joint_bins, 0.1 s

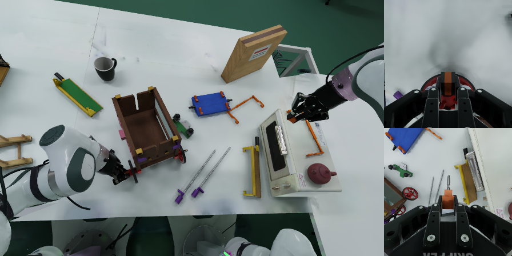R joints -125 21 119 -103 -3 86 22, 468 -462 339, -8 27 -96, -40 -89 -21, 22. L joints -10 -15 -26 -155 -52 138 -107, 322 121 55, -9 -43 -90, 88 39 -27, 23. Camera 150 11 868, 43 -18 -89, -2 -98 19

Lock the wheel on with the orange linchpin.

131 126 127 129 136 125 136 0 128 128 128 128 128 128 128 1
